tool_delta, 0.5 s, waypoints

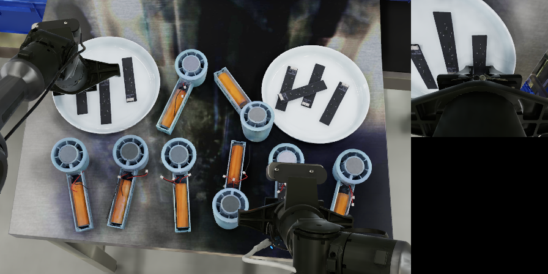R 135 783 172, 1 90 43, -100 -2 5, 29. L -226 841 418, -6 96 27, -99 -2 -15, 18. Camera 859, 1 94 35, 100 -1 0

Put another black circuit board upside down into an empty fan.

R525495488502535530525 L504485472508505493496
